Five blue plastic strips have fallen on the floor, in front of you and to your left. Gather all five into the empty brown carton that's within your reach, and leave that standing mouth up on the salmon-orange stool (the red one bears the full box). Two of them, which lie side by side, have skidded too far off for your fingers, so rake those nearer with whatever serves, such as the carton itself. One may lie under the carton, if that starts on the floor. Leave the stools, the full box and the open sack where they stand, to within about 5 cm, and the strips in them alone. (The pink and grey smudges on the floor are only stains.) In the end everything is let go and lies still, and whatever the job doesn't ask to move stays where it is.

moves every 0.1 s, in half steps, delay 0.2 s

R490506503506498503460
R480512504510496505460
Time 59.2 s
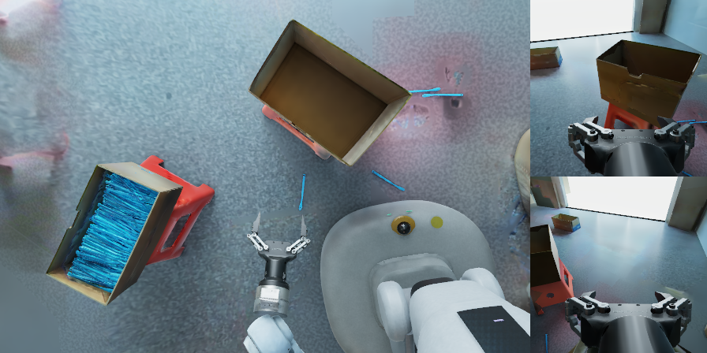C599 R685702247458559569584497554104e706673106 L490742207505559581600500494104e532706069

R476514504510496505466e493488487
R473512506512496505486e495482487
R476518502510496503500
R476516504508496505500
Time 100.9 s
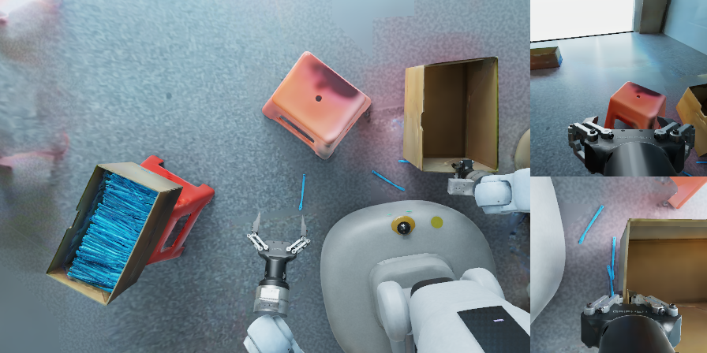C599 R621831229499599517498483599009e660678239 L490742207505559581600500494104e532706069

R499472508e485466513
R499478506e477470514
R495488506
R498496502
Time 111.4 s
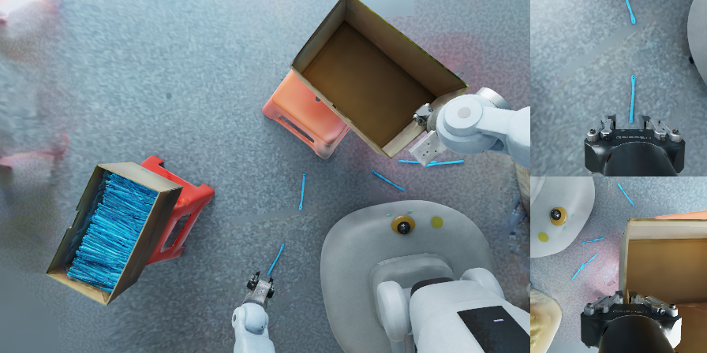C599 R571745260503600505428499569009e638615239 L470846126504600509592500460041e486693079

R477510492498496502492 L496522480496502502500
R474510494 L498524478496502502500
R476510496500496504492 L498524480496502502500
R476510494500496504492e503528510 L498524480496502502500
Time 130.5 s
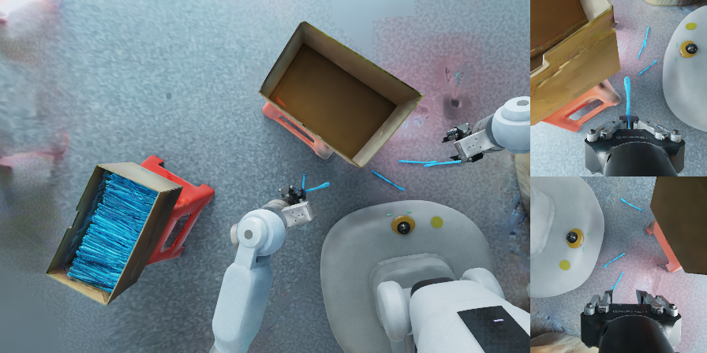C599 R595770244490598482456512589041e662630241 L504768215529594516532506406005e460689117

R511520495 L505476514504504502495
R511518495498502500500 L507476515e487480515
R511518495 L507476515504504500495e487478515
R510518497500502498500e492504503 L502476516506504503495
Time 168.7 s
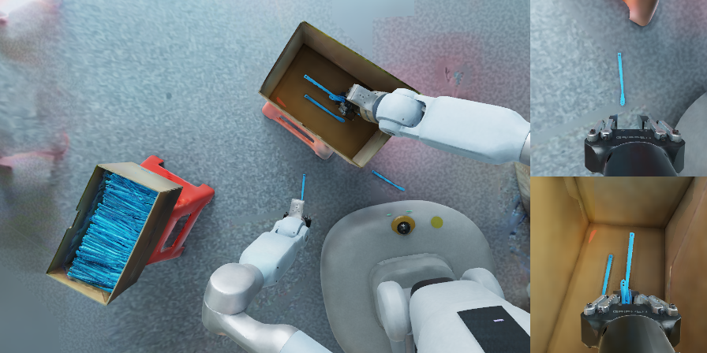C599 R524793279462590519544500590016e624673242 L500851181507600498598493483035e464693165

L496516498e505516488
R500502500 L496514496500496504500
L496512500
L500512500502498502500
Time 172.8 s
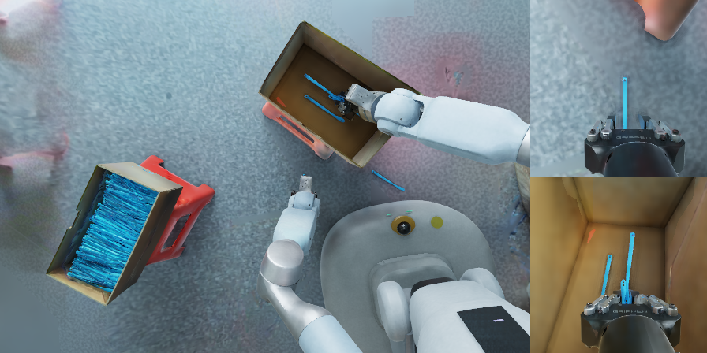C599 R524794279462591519545500589016e623673242 L504879197500600500600500490041e490718172

hold
hold
hold
hold
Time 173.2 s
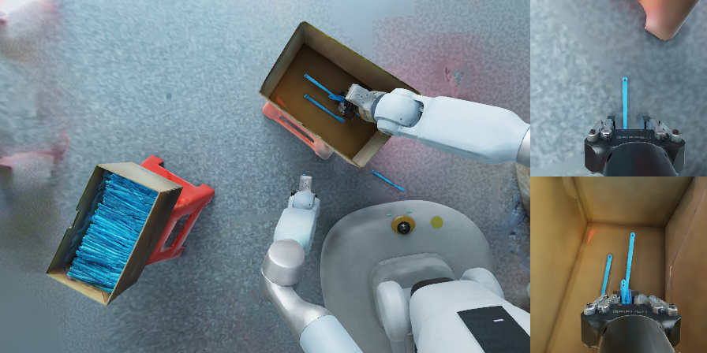C599 R524794279462591519545500589016e623673242 L504879197499600500600500491041e491718172

L502502500500500500460
L502504500500500500460
L492502501502500502470
L496500500500500500490
L500498500500500500495
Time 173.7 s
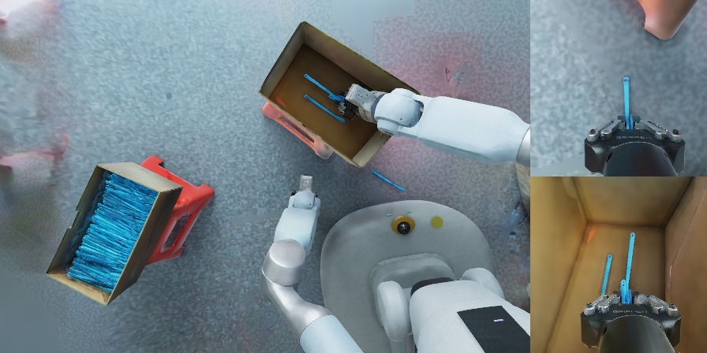C599 R524794279462591519545500589016e623673242 L504879197500600500600500491005e491718172

L500498502500500500495
L500498502500500500495
hold
R500500500500500500527 L500488504
R500500500500500500527 L502476504500502498495
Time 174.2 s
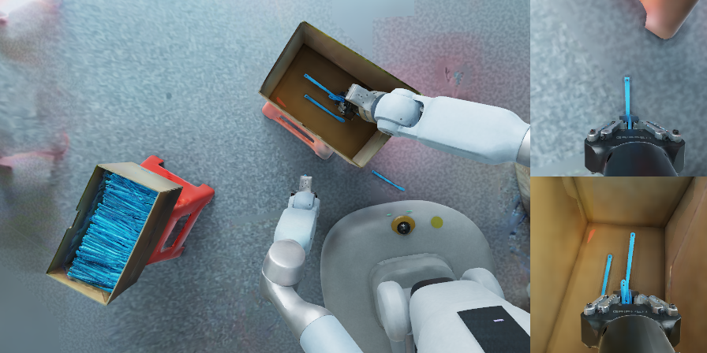C599 R524794279462591519545500589016e623673242 L504879197500600499600500491005e490717171

R500500500500500500522 L502470504
R500500500500500500506 L502470502
L506470501500504500495
L506470503
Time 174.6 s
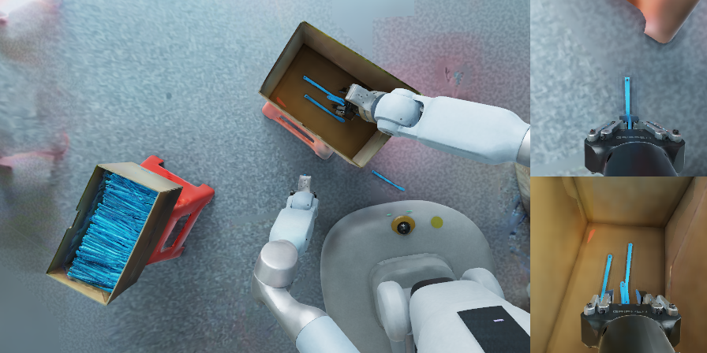C599 R524794279462591519545500589041e623673242 L503874197500600500600500490005e485714172

L506470503
L502470500500504498495
R504490498 L504470502498506496495
R506480497 L502472502498506498495
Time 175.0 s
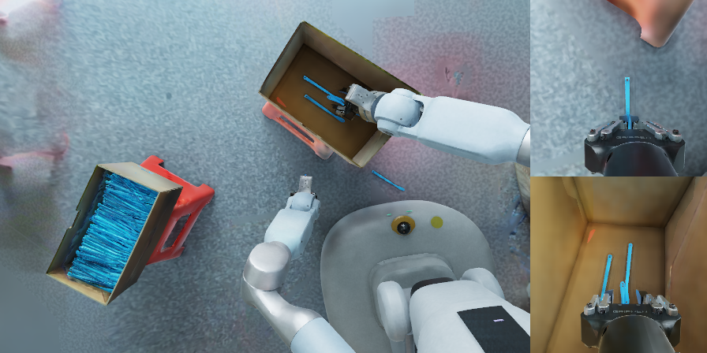C599 R524794279462591519545500589041e624673242 L504868198501600500599499488005e480709172

R508472497 L501472506500506498495e479482492
R508472497 L502472504500506498495e479482490
R507474495500500502500 L503470506500504496495
R506474497 L505470509500506496495
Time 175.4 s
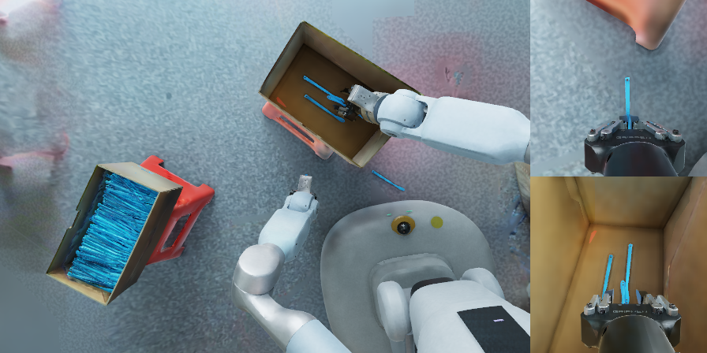C599 R525790278462591519545500589041e626671243 L503863199502600499599498484005e476706171

R508472497 L501470508500506498495
R506472497 L502472504500506498495
R509474495 L501472506500508498495
R509474495500500502500 L501472506498510496495
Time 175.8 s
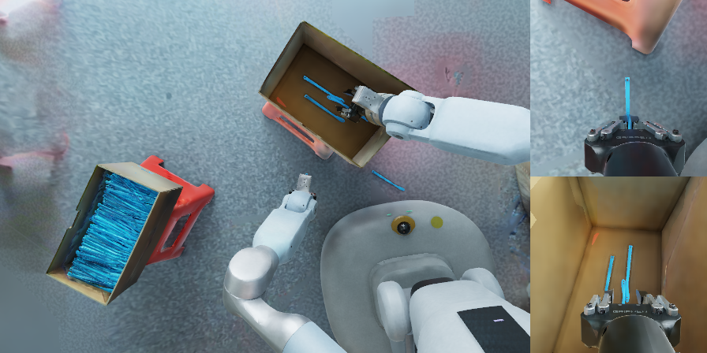C599 R527785277461590519545500589041e630667244 L503856200504600499598496481005e472701171

R509474495 L501472508498510496495
R509474495 L497472510500510498495
R507472495502500502500 L501472508500510496495
R509474495 L501472506500510496495
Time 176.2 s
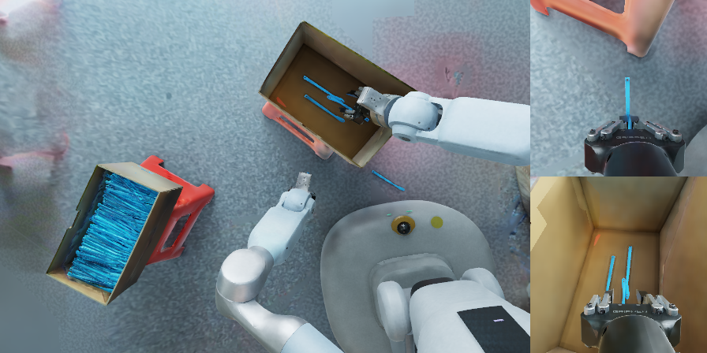C599 R528781276461590519545501589041e633664245 L503851202506600499596494474005e469696171

R507474495e510470505 L499472508500508496495
R507474495e508468505 L501472506500508496495e490470517
R506480499502498500500 L500480504500506498495e496476520
R508482497 L499480506500508498495
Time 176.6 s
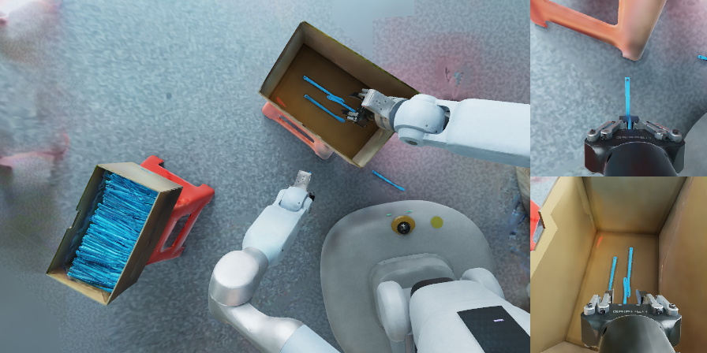C599 R530776274460589520545501589041e636660246 L503845204509600499594491468005e466692172

R511476495502500502500 L501476508500510496495
R511470493 L497474510500512496495
R509470491 L497474510500512496495
R509470491500498502500e514468501 L499472508500510498495
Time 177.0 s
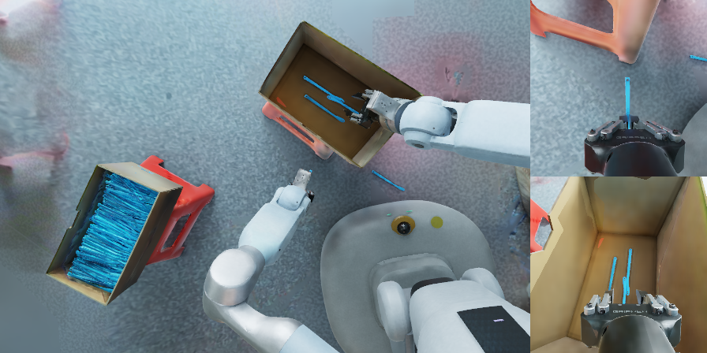C599 R531773273459589520545500590041e638657246 L503841206511599498592489463005e465687174

R511472493e514466501 L497472508500510498495e495470516
R513472493502500502500 L501474508500512496495e496470518
R513472491 L497474512500512496495
R511472489502498502500 L499472510500512496495
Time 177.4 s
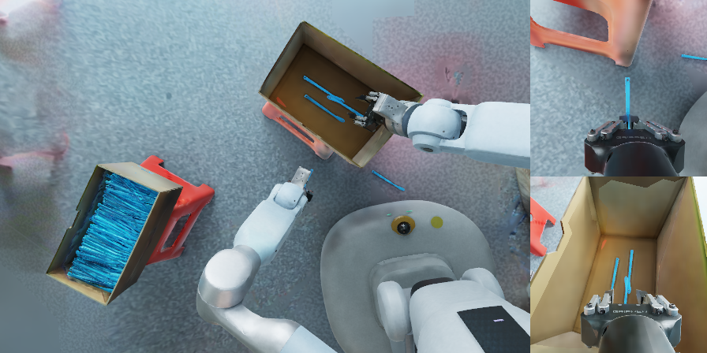C599 R533767271458588520544501590041e641652246 L503836208513599498589487456005e464682176

R509470491 L495472510500510496495
R511472491e514468497 L499474508500510496495
R511470491502500502500e512464497 L497474508502512496495
R513472491 L497472508502512496495e499468514
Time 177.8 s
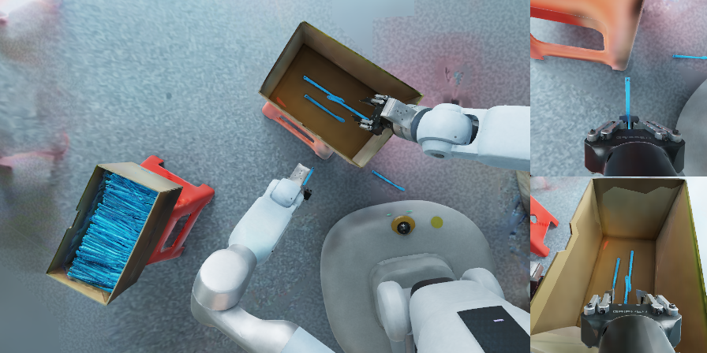C599 R535762269456588520543501590041e646648246 L503829210517599497584484448005e462677177

R515476491502500502500 L497474508500510496495e500470518
R513476489 L499474510500510498495
R513474489502500502500 L499474510502510498495
R511472489e514468495 L497472508502512496495
